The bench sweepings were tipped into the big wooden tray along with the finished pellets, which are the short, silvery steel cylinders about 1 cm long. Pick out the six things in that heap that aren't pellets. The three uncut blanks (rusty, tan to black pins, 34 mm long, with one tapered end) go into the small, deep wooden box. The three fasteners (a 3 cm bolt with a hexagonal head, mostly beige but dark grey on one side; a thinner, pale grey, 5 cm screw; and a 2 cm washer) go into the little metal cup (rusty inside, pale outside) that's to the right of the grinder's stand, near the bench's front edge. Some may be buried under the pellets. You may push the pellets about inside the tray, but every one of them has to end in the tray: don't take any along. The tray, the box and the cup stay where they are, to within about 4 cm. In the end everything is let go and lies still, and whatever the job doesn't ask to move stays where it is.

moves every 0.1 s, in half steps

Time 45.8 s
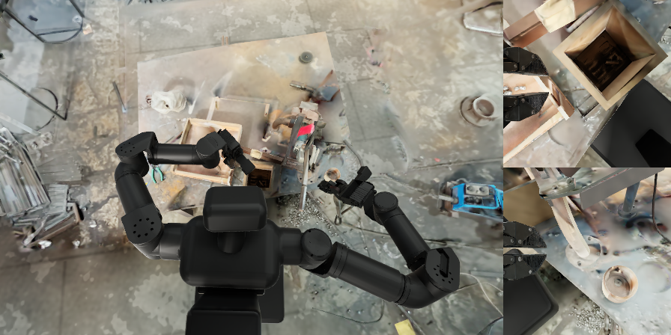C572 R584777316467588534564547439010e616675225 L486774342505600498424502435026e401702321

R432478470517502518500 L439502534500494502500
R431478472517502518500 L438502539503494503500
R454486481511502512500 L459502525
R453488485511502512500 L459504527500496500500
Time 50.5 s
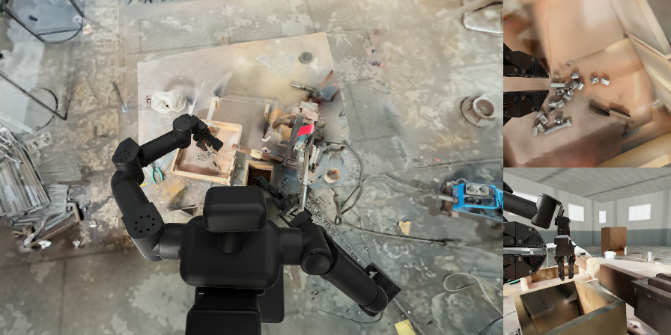C572 R511761322435515575510599489010e600715212 L445806377500600500439500421019e395709315

L498512499
L498512499
L500512500
L500512498
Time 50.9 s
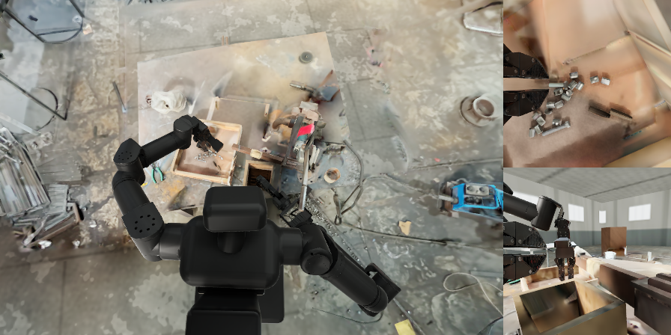C572 R511761322435515575510599489010e600715212 L445809377500600500439500421017e396710315

L500510498
L498510500
L500510500
L500508498
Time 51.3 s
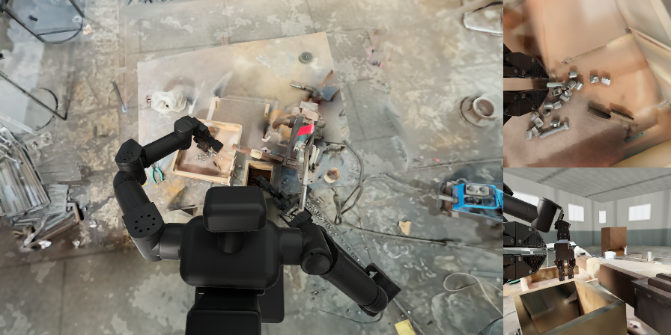C572 R511761322435515575510599489010e600715212 L445810377500600500439500421017e397710315

L500506498
L500500500
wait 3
L501498498
L503496497
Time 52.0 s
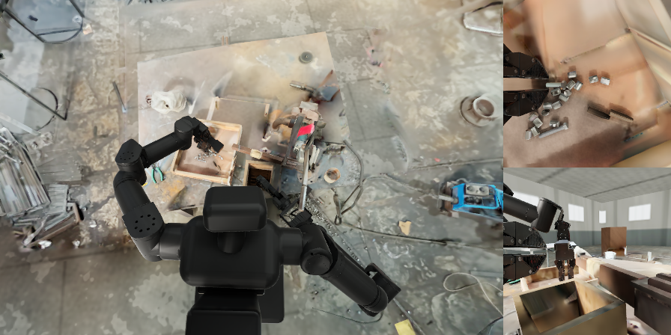C572 R511761322435515575510599489010e600715212 L445810377500600500439500421017e397711315

L507498494
L507498494
L508500492
L508500492
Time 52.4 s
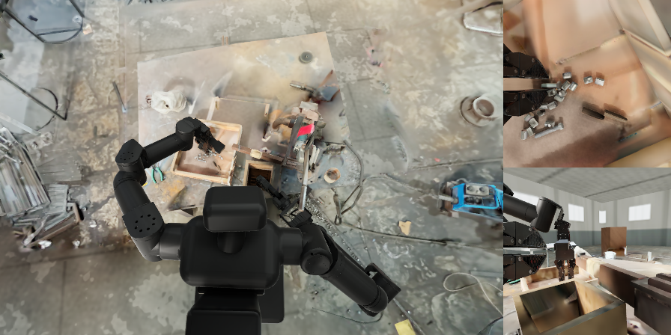C572 R511761322435515575510599489010e600715212 L447810376500600500439500421017e397711314

L506500492
L503500495
L500502498
hold
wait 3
